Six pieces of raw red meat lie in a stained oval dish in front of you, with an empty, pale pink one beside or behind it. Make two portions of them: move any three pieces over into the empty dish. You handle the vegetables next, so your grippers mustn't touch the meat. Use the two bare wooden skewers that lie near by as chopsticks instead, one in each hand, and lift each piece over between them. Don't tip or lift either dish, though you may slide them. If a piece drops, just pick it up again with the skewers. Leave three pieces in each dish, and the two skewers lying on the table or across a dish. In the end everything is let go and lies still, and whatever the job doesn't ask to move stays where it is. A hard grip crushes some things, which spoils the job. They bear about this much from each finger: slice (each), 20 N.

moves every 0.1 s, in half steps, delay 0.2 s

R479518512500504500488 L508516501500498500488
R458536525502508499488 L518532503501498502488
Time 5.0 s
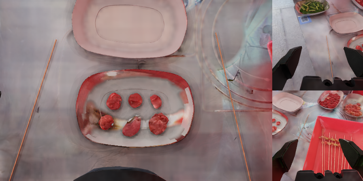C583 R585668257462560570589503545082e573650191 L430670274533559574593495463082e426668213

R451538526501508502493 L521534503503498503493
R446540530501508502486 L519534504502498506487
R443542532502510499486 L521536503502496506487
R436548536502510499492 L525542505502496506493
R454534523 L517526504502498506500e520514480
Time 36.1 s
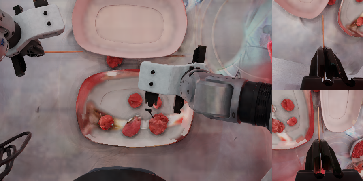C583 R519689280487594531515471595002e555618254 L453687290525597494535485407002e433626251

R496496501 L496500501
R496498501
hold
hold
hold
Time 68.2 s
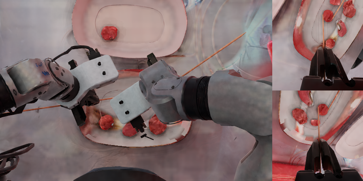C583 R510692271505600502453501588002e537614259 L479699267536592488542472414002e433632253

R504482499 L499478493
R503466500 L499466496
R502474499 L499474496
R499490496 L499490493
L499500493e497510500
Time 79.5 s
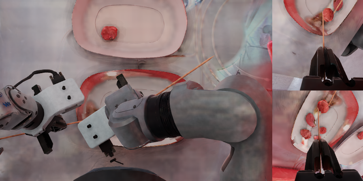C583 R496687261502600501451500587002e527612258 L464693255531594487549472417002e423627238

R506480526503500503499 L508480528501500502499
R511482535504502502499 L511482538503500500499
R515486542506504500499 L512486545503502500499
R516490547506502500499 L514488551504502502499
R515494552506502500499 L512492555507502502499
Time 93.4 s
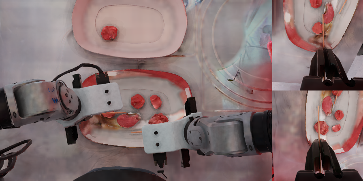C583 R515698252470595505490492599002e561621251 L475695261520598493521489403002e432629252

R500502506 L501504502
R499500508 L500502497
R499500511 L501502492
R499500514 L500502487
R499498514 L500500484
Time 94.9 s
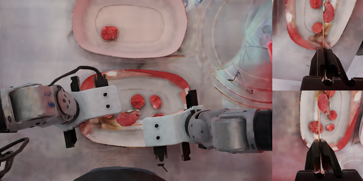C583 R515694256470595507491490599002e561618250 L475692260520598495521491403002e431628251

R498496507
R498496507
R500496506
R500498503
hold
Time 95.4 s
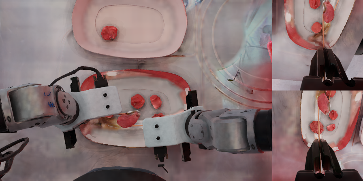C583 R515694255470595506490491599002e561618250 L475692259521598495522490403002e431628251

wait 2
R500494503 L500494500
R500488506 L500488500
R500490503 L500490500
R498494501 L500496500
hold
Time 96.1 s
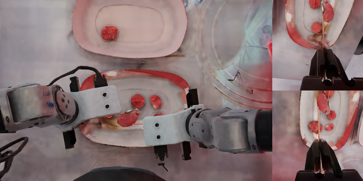C583 R516693256470595507490490599002e561617250 L475691259521598495522490403002e431627250

hold
hold
hold
R498490510 L503490510
R497484518 L504482517
R497480531502498499499 L506478532503498500499
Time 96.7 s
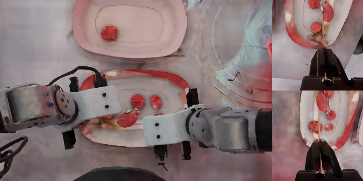C583 R515693256470595506490490599002e561617249 L475691259521598494522489403002e431627250

R499482540 L505480540
R502486548503496500499 L504486549503496500499
R501490554 L502488556
R502494558503496500499 L502492558504496502499
R503498560 L502496561505496503499
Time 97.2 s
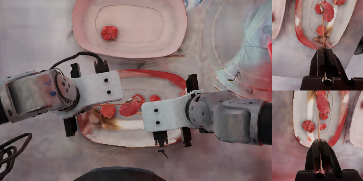C583 R515689263470595506489490599002e560615249 L476687265521597493523488403002e434625252

R506502560502496499499 L501498560504494502499
R508504559 L500498562506494500499
R511506556500498500499 L500496562506494500499
R508506556 L500498562507496502499
R509506558500498500499 L500498562507496502499
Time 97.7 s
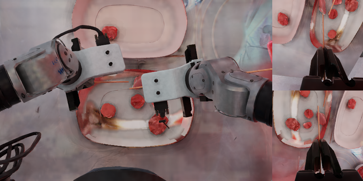C583 R515688276469595508486488598002e558616251 L477686276521598494526489404002e438625255

R508506556 L500496562506496500499
R509504558502496499499 L502496564506496500499
R509504558 L499496564508496501499
R509506560 L497502565508496501499
R508510559501498502499 L498506562507496502499
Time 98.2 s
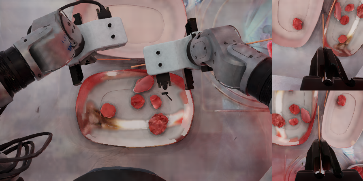C583 R516689288469595507483487598002e555619255 L478687287521598495528489405002e444626259

R508518559 L498516559504496502499
R508522556504498502499 L495520556507496502499
R510530549 L493528550507494502499
R510534543 L493534545507496502499
R510534531 L494534534504496502499
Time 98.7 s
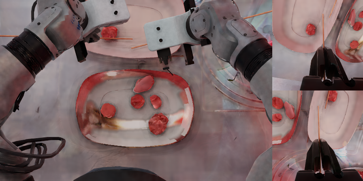C583 R516693299468595506481487597002e549627259 L479690298521598497530491405002e451630262

R511528522 L492528525505498503499
R509518511 L494514518
R508510504 L493504514
R509504495 L493498516
R507502486 L493496519
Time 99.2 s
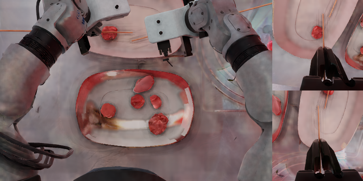C583 R516699304468594508481485597002e546634261 L479697302521598498531492405002e455635264

R507494486 L492488522
R506482492 L493480516
R504466499 L490466513
R504458499 L495452512
R511456473499500496499 L497456484504500499499
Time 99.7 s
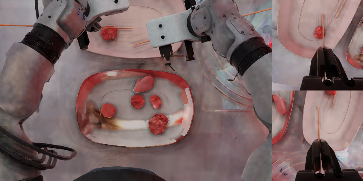C583 R517698301468594507481486597002e548631260 L479695304522598498531491405002e456635264

R517460446496500493499 L504466455503500495499
R513476444495500494499 L514480449502502493499
R511490436495498494499 L528490440501504492499
R517494431495500494499 L525494437502502490499
R517492433495500494499 L521494438502502490499
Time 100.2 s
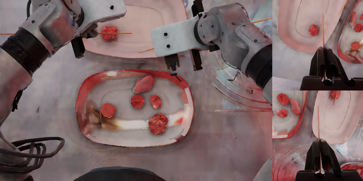C583 R519689295470595507480487597002e553622256 L478689299524597499531491405002e450629262

R515498427494500492499 L527500433501506492499
R516500423495500491499 L527504430501504492499
R517500431496500493499 L524502435501502492499
R516502426494500492499 L525502434501502489499
R518502422494500492499 L527504430501502489499
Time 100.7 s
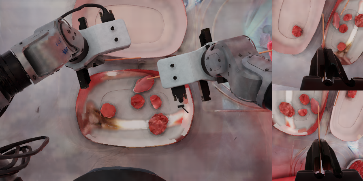C583 R523687281474597505480490597002e560616250 L482689286530595500530490405002e441629258

R519502429494500492499 L524504435501502489499
R519506432495500491499 L522506439502504490499
R517508439495500491499 L520508446502502490499
R516508442495500494499 L520508449501502492499
R516506450495500494499 L518506459501502492499
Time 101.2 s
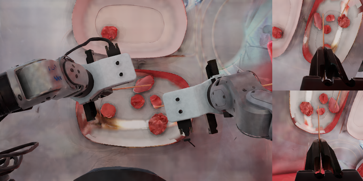C583 R526686265479598503479493598002e565613243 L487691271537593499528488405002e435631255

R511506467496500495499 L512504474500500494499
R508508472496500495499 L510506481
R508510475 L508510485502500496499
R509510477 L507512484
R509510479 L505512488
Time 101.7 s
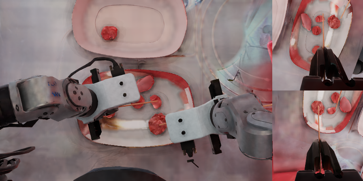C583 R528687258481598502479494598002e567612240 L489692263541591499527487405002e433633253

R509510482496502495499 L502510493
R509510482496502495499 L504510492502500499499
R507510481495502497499 L504510492
R507510481495500497499 L502510490502500496499
R507510484495500497499 L502506493
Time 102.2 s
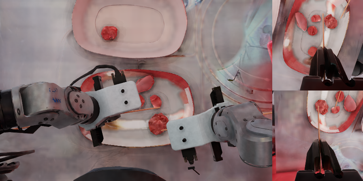C583 R529688255483598502479494598002e567612239 L490694261543590498526486405002e433635253

R507508486495502497499 L502504496
R505508488494502500499 L501502502
R507508489
R505508490
R505508490e494496505
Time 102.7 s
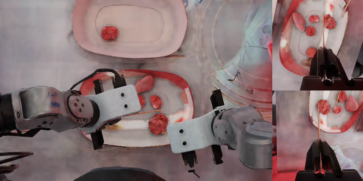C583 R529688254483599502479495598002e567612239 L491695259544590499526486404002e432636252

R504506492e495496504
R503502495
hold
hold
hold
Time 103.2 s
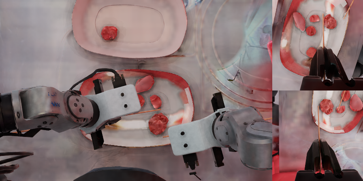C583 R530689252483599499479497598002e567612239 L491696260544590499526486404002e432636252

hold
R501518504 L499520498
R501536507 L499540498
R501538507 L498540501
R501526507 L499526508
R501514510 L500512503
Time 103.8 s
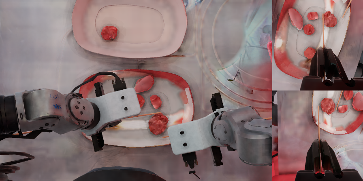C583 R530693252483599498479498598002e566613242 L490700258544590498525485404002e432638252

R501510510 L500504494
R501506510 L499502493
R499506508 L501500489
R491504505502500499499 L494498492497500503499
R483504501 L488496495497500505499
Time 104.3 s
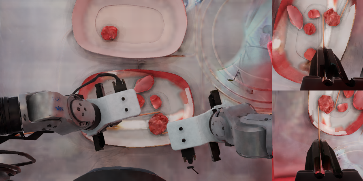C583 R530695254483599499479497598002e565615244 L491702259544590500526487404002e432640253

R472502500503500497499 L477494498495498510499
R465502498503498497499 L472492498493498511499
R460500499 L469492497491498511499
R460500499504500499499 L469492500491498511499
R460500502 L467492504492498512499
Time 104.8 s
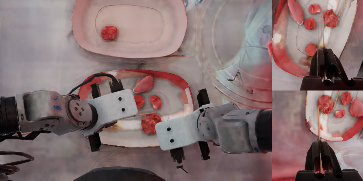C583 R524696255485599501476496597002e559616250 L487701258540592498527486405002e432639252

R458500506504502499499 L467492504492496512499
R461498509504502499499 L467492507492496512499
R462498511 L468492509491496511499
R469496513504500499499 L473494512492496509499
R472496516e467492510 L475496513495496510499
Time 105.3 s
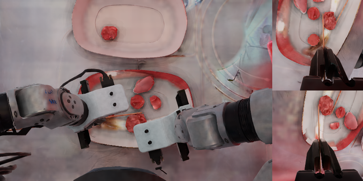C583 R516697255486599503475494597002e550617256 L481700259533594494529483406002e431636251

R483496514 L483496511498498507499
R489496509 L490498506
R497496503 L496498508
R496494498 L499498511
R497482497 L499486511
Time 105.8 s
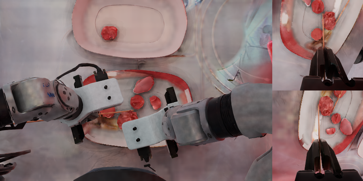C583 R511697256487599503474493596002e545616258 L478699260529595491530482406002e431634251

R496472498 L499476511
R496462501 L487468506500496500499
R498460501501496502499 L473464502499494498499
R498472501 L476474499
R498486501 L490488501
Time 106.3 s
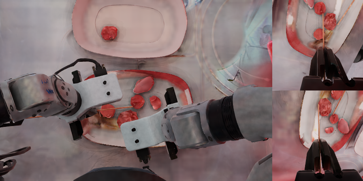C583 R511694256487599505475492597002e545614257 L478696262528595491531482406002e431632251

R497494503 L498496501
R497494505 L498496504
R497494505 L500496503
R497494505 L500496503
R498496504 L498496501
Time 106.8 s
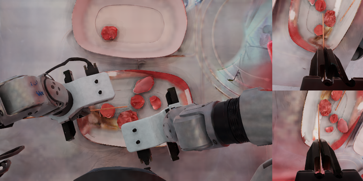C583 R511691256486599503475493596002e546612255 L475694262529595491532481407002e429631249

R498496504
R500498503
hold
hold
hold
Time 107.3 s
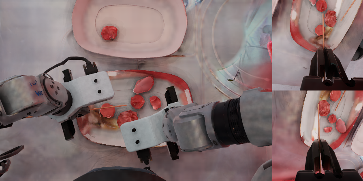C583 R511690256486599505474492596002e546611255 L475693262529595492533482407002e429630249

hold
R502504493501508502499 L503500500500506503499
R504508489501514502499 L504500502502512506499
R506510482500516503499 L504500505502514506499
R504508483497512503499 L501502504504508505499
R504508483497510503499 L501502504503508503499
R503510485497512503499 L501502504504508505499
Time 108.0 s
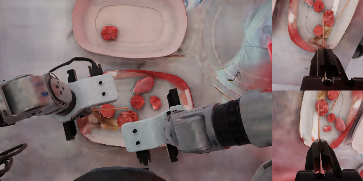C583 R511690256485599508479489597002e547612255 L476693262527596490527483405002e430630250

R503512482495514504499 L503502503504512505499
R504512481495516504499 L503502503502512506499
R506510482497512503499 L501502502501508504499
R506508485496508501499
R504508489496504498499
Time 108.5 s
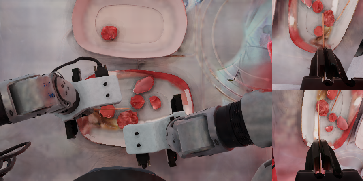C583 R511691254483598510487487598002e547613256 L476693262524597490522485404002e432630252

R505508490
R504506492
R505506493
R503504495
R502504496
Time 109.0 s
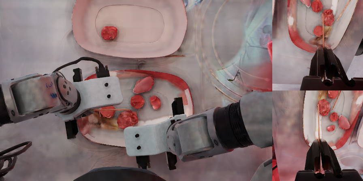C583 R512692253483598510489488599002e547613256 L476693262523597490520485403002e432630252

hold
hold
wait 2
R501514502 L500514503
R501528502 L498526504
R501528502 L500530503
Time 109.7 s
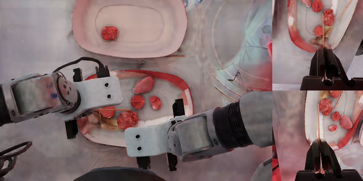C583 R512693252484598509490490599002e547614256 L476693262523597490520485403002e432630252

R500520506 L500524503
R500510506 L501514502
R498504504 L500506500
R500500506 L502502496
R499500508 L501502492
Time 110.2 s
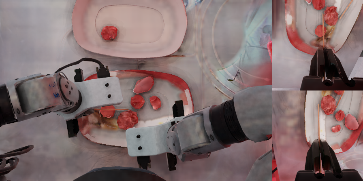C583 R512697252484598508490490599002e547618258 L476697263522597490520485403002e433632253

R499500511 L501502486
R500498513 L501502483
R502498512 L500502484
R502498509 L498500488
R502492506 L498494491
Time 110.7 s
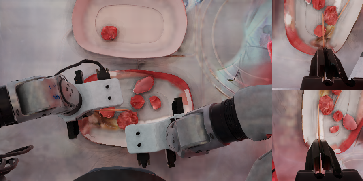C583 R512697253484598508490490599002e547618258 L476698262522597491520486403002e432632253

R502486506 L499490493
R502470506 L499476493
R498458504 L501462492
R497466503 L501472492
R496482501 L501488489
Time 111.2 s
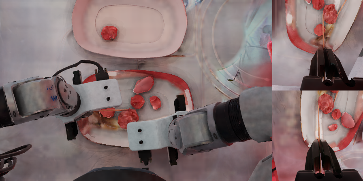C583 R513695254484598508491490599002e548616257 L475695262522597492521487403002e432631252

R497492503 L501498492
R497494505 L502498493
R497494505 L500498494
R497494505 L500498494
R497494505 L500500494
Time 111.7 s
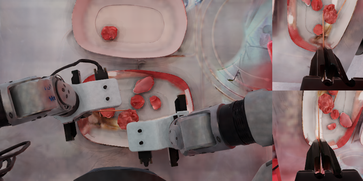C583 R513693254484598508491491599002e548614256 L475693262522597491521487403002e432630251

R498496504 L502500496
R498498504
hold
hold
R500492506501500502499 L498494501
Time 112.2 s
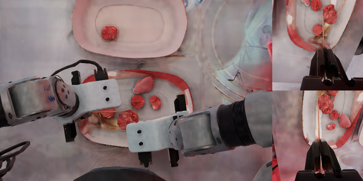C583 R513692254484598508490490599002e549613255 L476692261523597491521486403002e432629251

R501484507 L498486504500498497499
R503478519504498505499 L497478515
R503476529507496505499 L498474525499498496499
R502478543510496505499 L499476543497498497499
R501480551511496504499 L500480552
R502486561513498502499 L502486561
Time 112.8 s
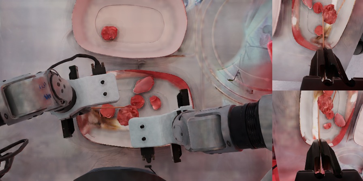C583 R513689256482598509490489599002e551611253 L475689263525597491521486403002e431628250

R502492561511498501499 L502490564500498503499
R500496562511498501499 L503494566
R502498564513500500499 L501494567502500506499
R502502564512500498499 L502496564504500505499
R503502563512500498499 L500496562505500506499
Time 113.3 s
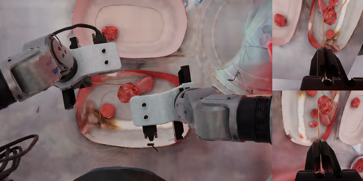C583 R513685268480597516488481598002e553610251 L476686276525596489522484404002e437627255

R503502563513498497499 L502496561507500505499
R503502563513498494499 L500494562508500506499
R503502563515498493499 L502494561508500506499
R503500563515500493499 L502492561510498505499
R506500563515500493499 L501492560511498507499
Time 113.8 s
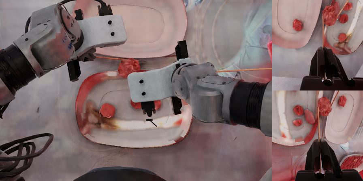C583 R513685279481596522485475596002e551611253 L477686287521597492522487403002e443627259

R505502561514500491499 L501494560512498508499
R503512560514502488499 L499504558513500510499
R504522557514502488499 L501512557515500511499
R505534546511504488499 L500526547512502514499
R505542540509506489499 L501534541510504515499
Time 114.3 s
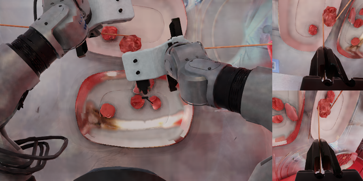C583 R512686292487594531481466592002e545614257 L479686300516599499522495403002e453629263

R506540529506506492499 L495534531509502514499
R510536521505506493499 L491530523507502512499
R512522514503504495499 L489516517506500510499
R511512509 L489506515505500506499
R510506499 L491496518504500505499
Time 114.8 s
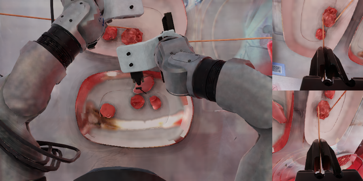C583 R510694296492593535480464591002e540620260 L481693305510600502520500402002e461634265

R508506491 L491494521
R507498489 L491484521
R504488489 L488474520504498505499
R499470493 L490458516505498506499
R498456494 L490446516507500505499
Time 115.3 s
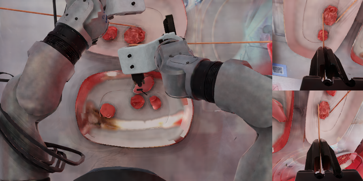C583 R512695296494593536481463591002e540620260 L482694307509600501519500402002e464636265

R505440472 L492438481512498498499
R513430447502498499499 L490438448516494491499
R519446426503496497499 L506456417515496487499
R520470418502496496499 L518478406512500487499
R521484419502496496499 L517486415514500486499
